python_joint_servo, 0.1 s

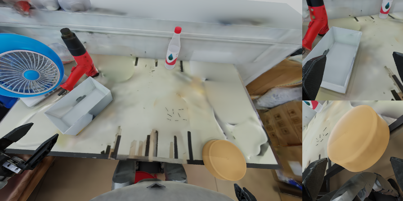R joints 68 -17 -19 3 70 -2 60, -6 -295 57, 91 1 -41, -28 -71 -64, 82. L joints 16 19 75 -38 -19 45 -84, 165 286 183, 90 -36 -25, -37 -93 2, 82. Camera 101 12 473, 47 -5 -88, -3 -100 4
right.servo_j([1.181, -0.294, -0.336, 0.050, 1.222, -0.035, 1.049])
right.gripper.move(0.082)
left.servo_j([0.279, 0.339, 1.304, -0.658, -0.335, 0.791, -1.473])
left.gripper.move(0.082)

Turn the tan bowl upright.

right.servo_j([1.074, -0.224, -0.230, 0.250, 1.477, 0.174, 1.186])
